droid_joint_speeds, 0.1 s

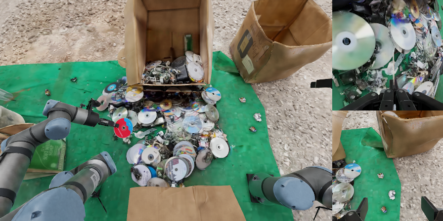R joints -73 -54 -112 -76 82 15, 376 -536 436, 49 1 -87, 0 -100 -1, 88. L joints -57 -69 -142 -85 56 55, 300 329 123, -1 -67 -74, -24 -72 66, 3. Camera 63 31 895, 40 2 -92, 2 -100 -2

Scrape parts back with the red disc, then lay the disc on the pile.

[0.00, 0.00, 0.00, 0.00, 0.00, 0.00, 0.00, 0.11, -0.31, 0.46, 0.17, 0.41, -0.15, 1.00]
